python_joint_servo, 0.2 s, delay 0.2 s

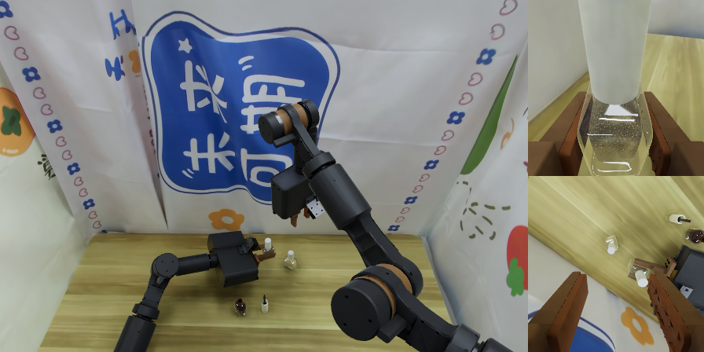R joints -5 134 -68 29 -28 -112 -8, 560 -81 255, 1 0 -100, -63 78 -1, 32. L joints -110 -113 104 -83 -43 60 59, 590 -5 86, 36 -90 -26, -93 -37 -1, 23. Camera 12 -12 887, 74 2 -68, 0 -100 -2
right.servo_j([-0.084, 2.339, -1.181, 0.499, -0.492, -1.954, -0.132])
right.gripper.move(0.032)
left.servo_j([-1.916, -1.979, 1.824, -1.444, -0.753, 1.050, 1.035])
left.gripper.move(0.023)

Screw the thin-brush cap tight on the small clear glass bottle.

right.servo_j([-0.089, 2.339, -1.180, 0.505, -0.494, -1.957, -0.132])
left.servo_j([-1.827, -1.959, 1.754, -1.458, -0.708, 0.910, 1.055])
left.gripper.move(0.000)
